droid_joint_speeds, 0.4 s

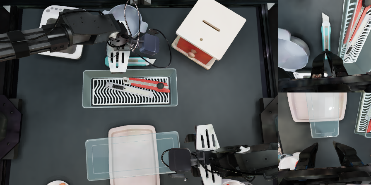R joints 15 -2 44 -8 33 16, -72 -140 60, -3 30 -95, 100 9 -1, 53. L joints 28 28 1 2 59 29, 223 67 29, 1 -4 -100, -100 1 -1, 0. Camera -1 -1 697, 16 1 -99, 0 -100 -1

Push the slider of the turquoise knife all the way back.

[0.00, 0.00, 0.00, 0.00, 0.00, 0.00, 0.00, 0.03, -0.05, 0.10, 0.00, -0.04, 0.04, 1.00]
